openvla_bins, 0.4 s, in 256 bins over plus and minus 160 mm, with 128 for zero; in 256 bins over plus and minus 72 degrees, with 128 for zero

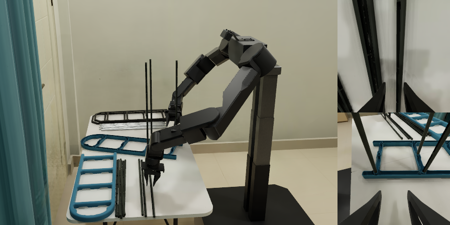R 12 74 2223, -21 72 -67, -97 -8 22, 40. L -83 321 1711, -14 93 33, 99 11 12, 27. Camera 917, 0 -94 -34

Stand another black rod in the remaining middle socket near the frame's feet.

128 128 128 128 128 128 102 130 130 129 128 128 128 69
